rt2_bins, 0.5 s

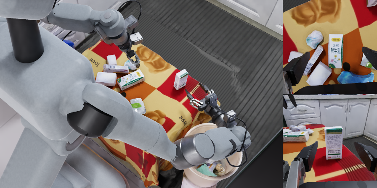R 507 -244 625, 36 93 -12, 93 -36 -1, 72. L 421 33 679, 24 -7 -97, -29 -96 0, 92. Camera -207 -530 1810, 39 32 -86, 63 -78 0

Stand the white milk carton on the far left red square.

0 128 128 128 128 128 128 72 132 120 121 137 159 123 43
